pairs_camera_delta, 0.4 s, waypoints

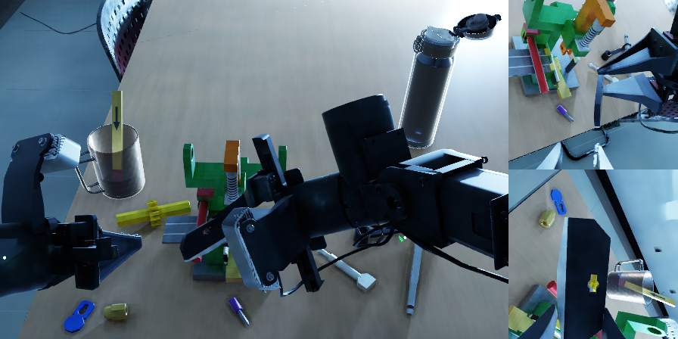R -27 63 588, -84 24 49, -34 -93 -12, 28. L -127 71 509, 62 -2 78, 78 -9 -62, 21. Camera 600, 0 -76 -65

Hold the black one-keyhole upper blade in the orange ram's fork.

R: position x=-21 y=-12 z=-9 rotation rx=+4.2 ry=-5.0 rz=-0.3 grip=-28 | L: position x=+0 y=+0 z=+0 grip=-1
